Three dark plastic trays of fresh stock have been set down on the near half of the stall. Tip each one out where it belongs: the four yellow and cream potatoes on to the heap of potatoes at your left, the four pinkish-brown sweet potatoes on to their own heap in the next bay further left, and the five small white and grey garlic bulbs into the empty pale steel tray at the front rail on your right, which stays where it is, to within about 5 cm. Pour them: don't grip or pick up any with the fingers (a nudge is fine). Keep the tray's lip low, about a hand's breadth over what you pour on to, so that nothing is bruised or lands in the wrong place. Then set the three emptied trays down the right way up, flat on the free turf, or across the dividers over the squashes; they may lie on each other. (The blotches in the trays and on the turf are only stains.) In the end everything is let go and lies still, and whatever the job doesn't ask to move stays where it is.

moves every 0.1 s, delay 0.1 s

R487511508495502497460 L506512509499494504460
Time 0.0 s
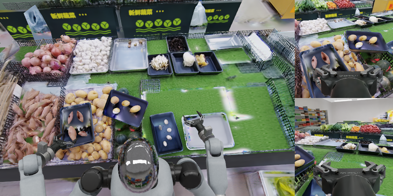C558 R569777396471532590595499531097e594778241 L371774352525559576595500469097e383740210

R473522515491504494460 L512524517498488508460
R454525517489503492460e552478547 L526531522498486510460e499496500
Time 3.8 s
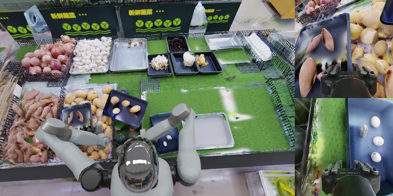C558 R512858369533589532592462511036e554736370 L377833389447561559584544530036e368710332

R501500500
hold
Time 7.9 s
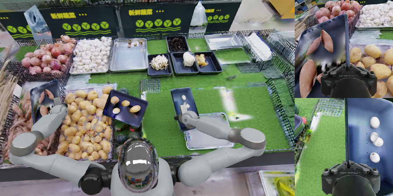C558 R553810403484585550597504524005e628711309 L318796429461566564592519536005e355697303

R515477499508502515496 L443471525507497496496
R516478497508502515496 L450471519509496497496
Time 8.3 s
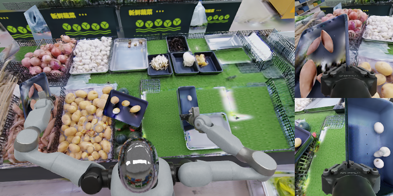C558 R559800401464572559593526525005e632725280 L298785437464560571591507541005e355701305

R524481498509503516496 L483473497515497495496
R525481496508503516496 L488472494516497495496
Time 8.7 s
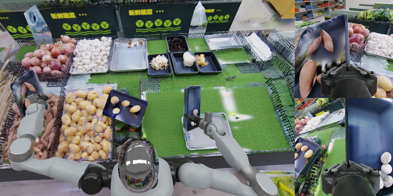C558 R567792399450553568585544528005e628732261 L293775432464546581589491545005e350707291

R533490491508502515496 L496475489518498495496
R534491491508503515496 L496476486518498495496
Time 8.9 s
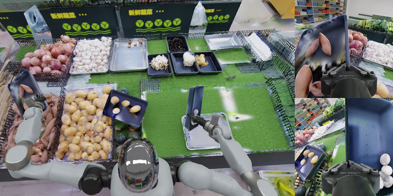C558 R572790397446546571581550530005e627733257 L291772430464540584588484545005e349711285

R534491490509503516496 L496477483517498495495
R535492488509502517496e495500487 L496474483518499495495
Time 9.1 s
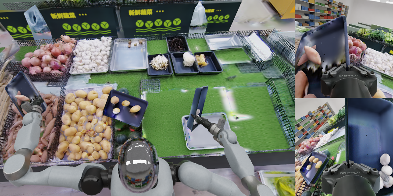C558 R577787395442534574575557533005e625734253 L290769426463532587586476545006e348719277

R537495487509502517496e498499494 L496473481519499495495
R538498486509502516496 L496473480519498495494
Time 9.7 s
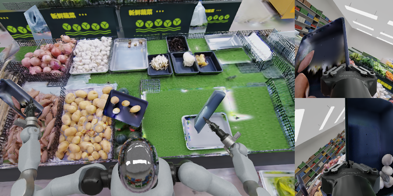C558 R597783387439497579553573544005e624738252 L285759409460501592580452535006e353743258

R518500494504501507496e503502509 L496485467520498496494
R511501497502500504496 L496484466520498496494
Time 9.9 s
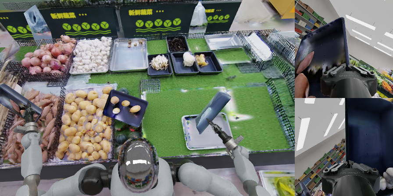C558 R601783386440490579548575546005e625740254 L283757400458487590577443528006e357751252

R504500498 L497486465520498497494
L497487463521497497494
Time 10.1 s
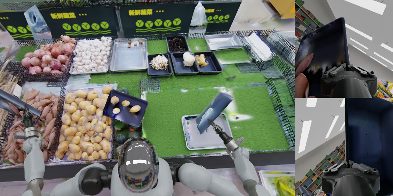C558 R602783385440489579547575546005e625740254 L283756395456479587576439523006e361757250

L497491461521497497494
L498495460521497498495
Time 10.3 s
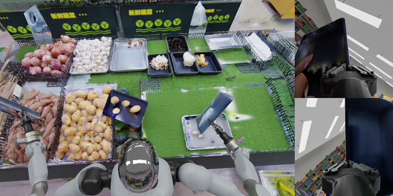C558 R602783385440489579547575546005e625740255 L282755387453467582574434515006e365764248

L498496460521497498495
L498497460520498497496
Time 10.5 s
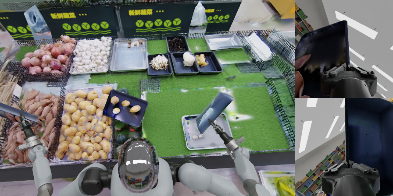C558 R602783385440488579547575547005e625740255 L281755377450454574571430505005e372772248

L499497466517498498496
L498495471514498499496
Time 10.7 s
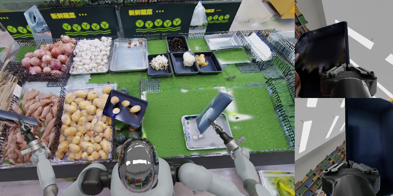C558 R602783385440488579547575547005e625740255 L281756371449449569570429500005e375776249

L500494481510498500496
L500496487506499500496e510511504
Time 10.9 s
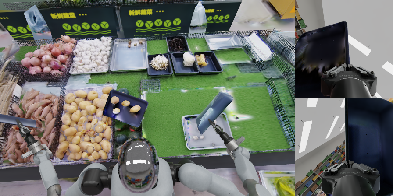C558 R602783385440488579547575547005e625740255 L280755367447445564570429496005e377779249

Re498504497 L501498493503500500496
Re498504497 L501498496
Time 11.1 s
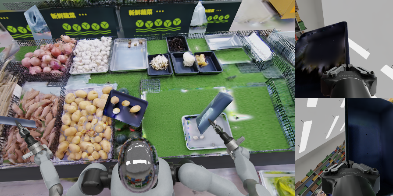C558 R602782385440488579547575547005e625740255 L280755366447444563569428495005e379781250

L502497499
L502497499
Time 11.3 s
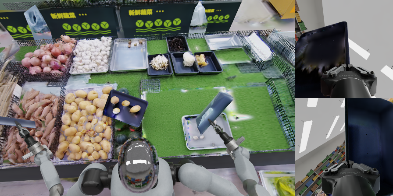C558 R602782385440488579547575547005e625741255 L280755366447444563569428495005e379781250

L502497499
L502498499
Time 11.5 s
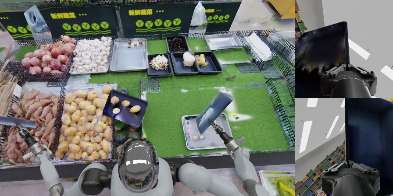C558 R602782385440488579547575547005e624741254 L280755366447443563569428494005e379781250

L502498499
hold
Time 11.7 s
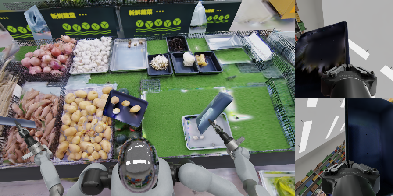C558 R602783385440488579547575547005e624741254 L280754366447443563570429494005e379781250

hold
hold
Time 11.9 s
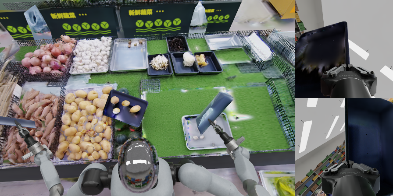C558 R602783385440488579547575547005e624741254 L281754366447443563570429494005e379781250

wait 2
R511501512496501493496 L512495505499501503496
R522503525493501486496 L524490511498503505496
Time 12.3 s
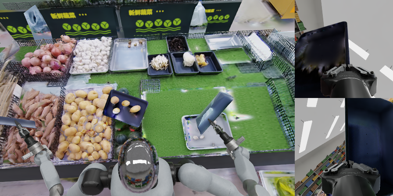C558 R603784387440493580550575544005e625739256 L282753366448442563571430494005e379781249

R532501535491501480496 L541490519497505507496
R538505538488501477496 L552494524496505509496
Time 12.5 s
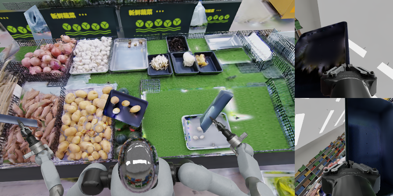C558 R612785396441512580563568537005e628734261 L292751371455441567576435493005e379780247

R543503536488502475496 L560499527496506510496
R544502535488502475496 L561502527495507510496
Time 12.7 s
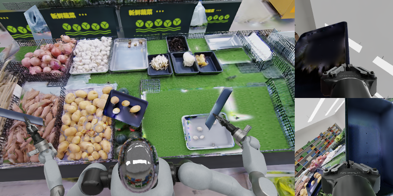C558 R621787403446530578576558530005e630731266 L305751376463440571580441492005e380780246

R545505530488502476496e508478530 L562505527495507510496
R545510526488501476496e507479533 L561507526495506511496e509509501
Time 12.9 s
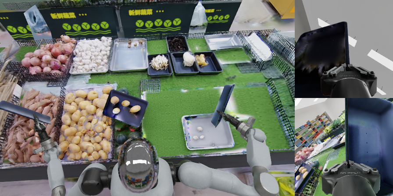C558 R628788407451542577583550526005e631728270 L315752380469440574583446491005e380780245

R543525519488501477496 L562508526495507511496e511512503
R542534516489502479496 L559508524496506510496
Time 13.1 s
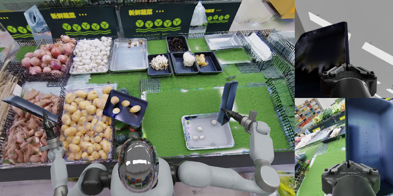C558 R637792411460556573591536521005e632724277 L328754386478441578587453489005e382781245

R540545510489502481496 L560508524496506511496
R539551507489502481496 L561509524495507511496
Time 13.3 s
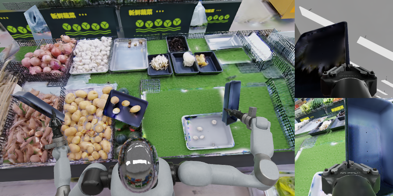C558 R645800414470566569595525518005e632722284 L341756391487442580591460486005e382782246

R542555502488502480496 L561508523495507511496e510511505
R543553500488501480496 L561508522495507512496e515515507
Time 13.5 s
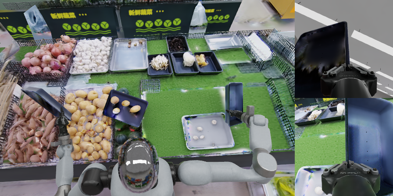C558 R654811415481575563598512515005e632720291 L354758396497445584593468483005e383783247

R545550497488501479496 L559507521496506511496
R548549494487501479496 L559506521495506511496
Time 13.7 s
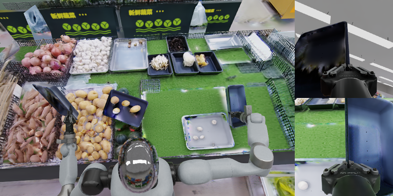C558 R666823414497583555599495513005e631719301 L369761401507450586595478479005e384785248

R547548490487501479496e493511533 L563507521495507512496
R549548487488501479496e491517531 L563506520495508512496e504508511
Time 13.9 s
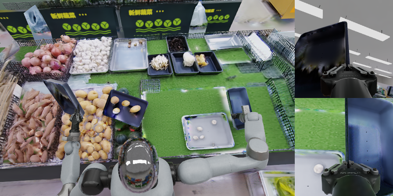C558 R673831413507587549598484514005e629721306 L379763405514453587596484476005e384785249

R544545486490502482496 L563506519495508512496e506509512
R542544485490502482496 L561505518496507511496
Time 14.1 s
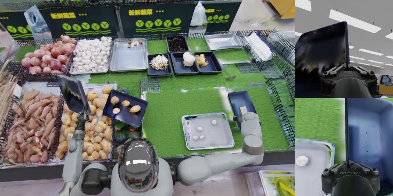C558 R683839411519588543595472514005e627725313 L393765409524459588595492470005e384786251

R532537487492501487496 L562505519495507512496
R523531489494500491496 L563505518495507513496
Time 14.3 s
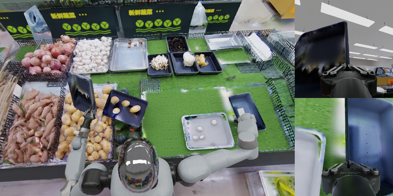C558 R688847409528588538592464515005e625728318 L406768413532466588594499466005e383786254

R516520493497500494496 L564504517495508513496
R509515495498500497496 L564505516495508513496
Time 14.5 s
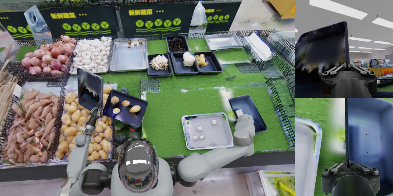C558 R692852407532588536591461516005e623732321 L419770416540474588591507460005e381786259

R505508497 L564504516495508514496e499506528
R503505498 L565504515495508514496e502507532
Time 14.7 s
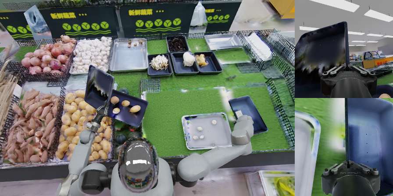C558 R693854407532588535590460516005e622733323 L436773420550485586587517453005e381787266

R501502499 L564502515496508513496
L565505514495508513496
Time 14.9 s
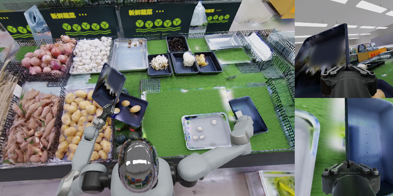C558 R693854407533588535590460516005e622734323 L446774423555492583583522448005e381788272

L563506514495508513496
L564506513495508513496
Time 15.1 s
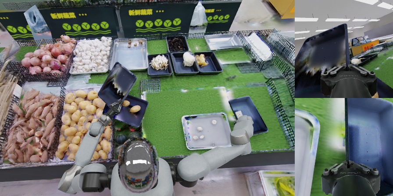C558 R693854407533588535590460516005e622734323 L459777425560502580577527442005e381788281

L565508513495508514496
L565509513495508514496e522504554
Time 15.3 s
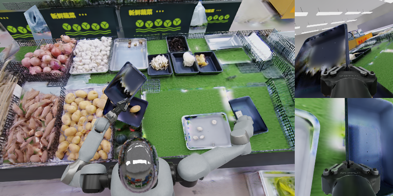C558 R693854407533588535590460516005e622734323 L476780428564515575568534435005e385789294

L564510513494508514496e526501557
L564510513494509514496
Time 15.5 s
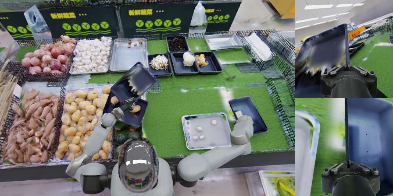C558 R693854407533588535590460516005e622734323 L486782430566523571562536431005e389789303

L564506513494509515496
L564504513494508515496
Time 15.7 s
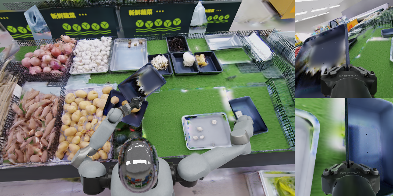C558 R693854407533588535590460516005e622734323 L499785432568534565553539425005e395786316

L563506512495508514496
L559514512495507514496
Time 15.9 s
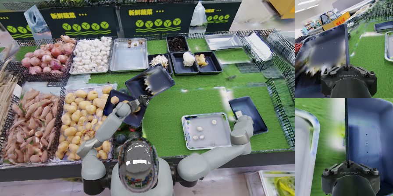C558 R693854407533588535590460516005e622734323 L513785434568543559544541420005e402782328

L553528512494506514496
L551536511495506513496
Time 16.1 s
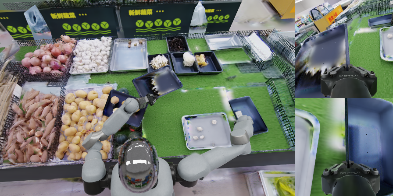C558 R693854407533588535590460516005e622734323 L526790435567552554535542416005e410777338

L541544511495505512496
L535548509496504511496
